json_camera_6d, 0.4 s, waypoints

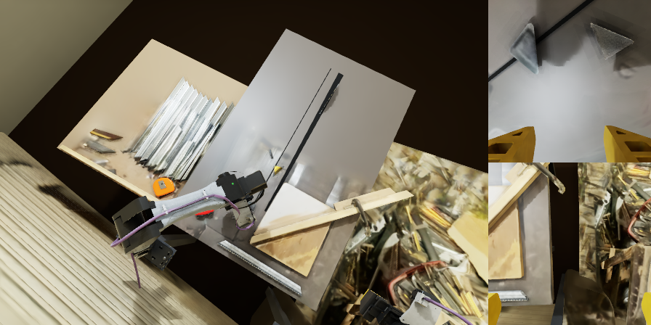R 352 348 650, 24 -13 96, 85 51 -14, 93. L -24 125 953, 5 22 97, -90 43 -5, 43. Camera 1017, 0 -25 -97
{"right": {"position": [0.352, 0.348, 0.650], "rotation": [0.468, -0.852, -0.233, 0.851, 0.506, -0.142], "gripper": 0.093}, "left": {"position": [-0.024, 0.125, 0.953], "rotation": [0.429, 0.877, -0.219, -0.902, 0.429, -0.047], "gripper": 0.043}}

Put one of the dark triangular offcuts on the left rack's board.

{"right": {"position": [0.352, 0.348, 0.650], "rotation": [0.468, -0.853, -0.233, 0.851, 0.506, -0.142], "gripper": 0.093}, "left": {"position": [0.021, 0.146, 0.972], "rotation": [0.334, 0.915, -0.228, -0.942, 0.334, -0.038], "gripper": 0.044}}
